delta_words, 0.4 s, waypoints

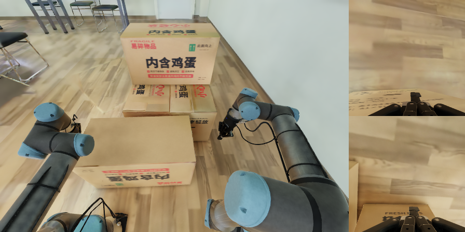R 276 704 473, -30 93 -23, 20 -17 -97, 0. L -525 643 425, -22 94 25, -2 -26 97, 0. Camera 973, 0 73 68, 100 0 0

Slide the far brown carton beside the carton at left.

R right 4 down 27 near 17 tipnear 5 cw 5 tipleft 3 close 1 L right 35 away 1 tipaway 0
